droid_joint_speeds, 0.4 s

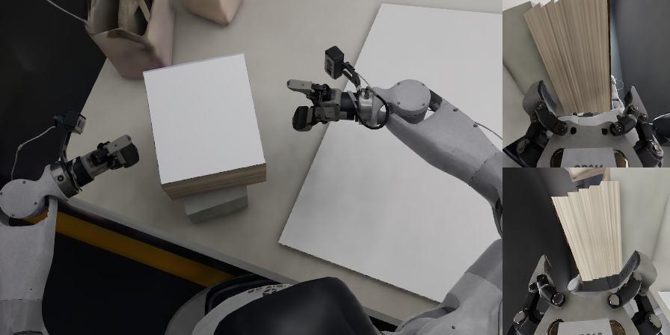R joints 3 -37 -27 -83 95 -7 46, 510 -96 238, 26 95 -16, -22 -10 -97, 126. L joints 76 -41 -74 -84 -46 -12 -62, 468 225 238, 38 -92 -3, -15 -9 98, 126. Camera 129 33 1247, 24 -3 -97, -14 -99 0

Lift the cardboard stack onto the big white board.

[-0.16, -0.37, 0.07, 0.41, 0.03, -0.05, 0.34, 0.00, -0.27, -0.14, 0.17, 0.21, 0.08, -0.01, -0.25, 0.00]
